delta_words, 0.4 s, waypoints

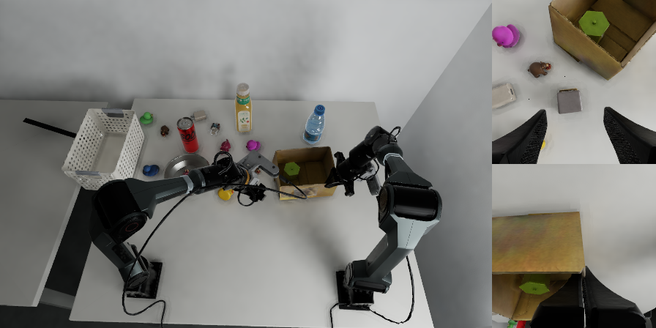R 257 847 443, -43 90 -5, 7 -3 -100, 3. L 11 829 428, 31 89 35, 74 0 -67, 68. Camera 939, -1 85 52, 100 1 0

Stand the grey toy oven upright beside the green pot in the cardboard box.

R left 1 up 1 near 3 tipnear 1 close 3 L left 9 down 12 near 5 ccw 1 close 1
